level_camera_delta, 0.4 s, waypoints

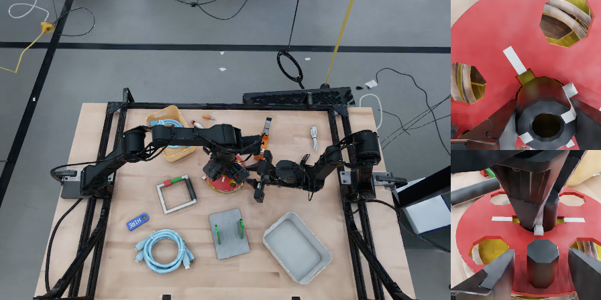R 69 973 356, -91 34 25, 26 -1 97, 35. L 6 972 375, 0 100 -1, -68 1 73, 34. Camera 1029, 0 91 42, 100 0 0

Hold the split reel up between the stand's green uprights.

R547483487500500500501 L498485498499499500483
